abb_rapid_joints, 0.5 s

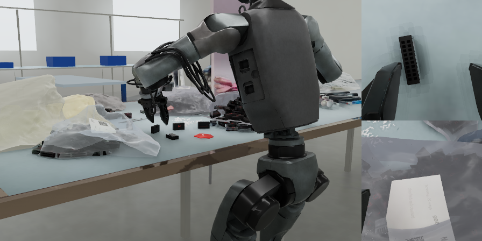R joints -9 -47 -48 -39 7 81 76, 243 -272 184, 73 33 -60, 40 -92 -2, 82. L joints -51 54 -37 -9 -7 55 -63, 291 124 40, 14 -40 -91, -96 -29 -2, 47. Camera -640 752 242, 78 -60 -18, -61 -79 0
T_ROB_R: MoveAbsJ [-9.0,-46.7,-47.9,-39.0,7.2,80.5,76.4], vmax, fine, tool0;
T_ROB_R: g_MoveTo 81.8;
T_ROB_L: MoveAbsJ [-51.5,54.3,-37.4,-9.1,-6.8,55.4,-62.6], vmax, fine, tool0;
T_ROB_L: g_MoveTo 47.3;

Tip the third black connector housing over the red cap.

T_ROB_L: MoveAbsJ [-49.5,52.2,-32.3,-5.1,-9.2,54.2,-60.1], vmax, fine, tool0;
T_ROB_L: g_MoveTo 48.0;
